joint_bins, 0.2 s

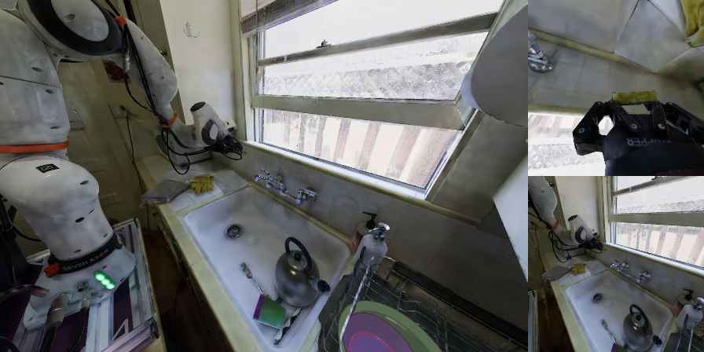R joints 26 11 -7 -134 -16 187 13, 623 239 249, 60 22 -77, -36 93 -1, 61. Camera 176 -539 556, 57 67 -47, 76 -65 1

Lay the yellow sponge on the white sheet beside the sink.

136 135 125 130 130 133 128 63
